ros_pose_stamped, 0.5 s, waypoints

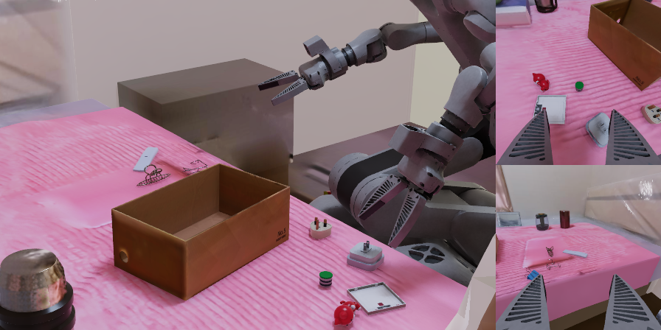R 341 -272 162, 93 -3 -37, -2 -100 3, 119. L 359 494 113, 59 2 -81, 6 -100 2, 110. Camera 1016 1764 833, -27 -88 -38, -96 29 0
right_pose: {position: {x: 0.3405, y: -0.2723, z: 0.1621}, orientation: {x: 0.827, y: 0.002, z: 0.562, w: 0.018}}
right_gripper: {position: 0.1190}
left_pose: {position: {x: 0.3587, y: 0.4941, z: 0.1126}, orientation: {x: 0.950, y: 0.034, z: 0.309, w: 0.002}}
left_gripper: {position: 0.1104}

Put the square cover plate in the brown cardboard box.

left_pose: {position: {x: 0.3752, y: 0.5624, z: 0.0878}, orientation: {x: 0.977, y: 0.037, z: 0.211, w: -0.006}}
left_gripper: {position: 0.1109}
